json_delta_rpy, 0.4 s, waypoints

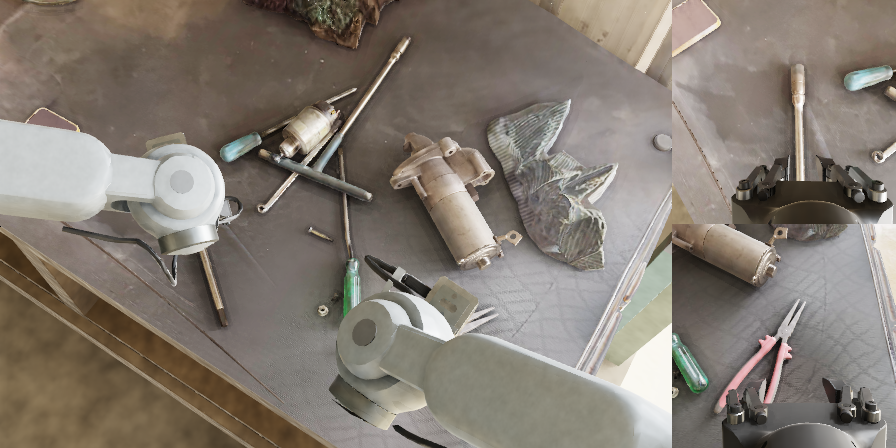R 448 -120 64, 34 -7 -94, -15 -99 1, 66. L 488 247 33, 29 30 -91, 72 -69 0, 31. Camera 143 -148 956, 41 22 -88, 47 -88 0

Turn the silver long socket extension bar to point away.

{"right": {"position": {"x": 15.4, "y": 30.6, "z": -5.1}, "rotation": {"roll": 0.8, "pitch": 0.1, "yaw": -16.4}}, "left": {"position": {"x": 3.8, "y": 6.7, "z": -10.5}, "rotation": {"roll": 0.2, "pitch": 0.0, "yaw": 0.2}}}
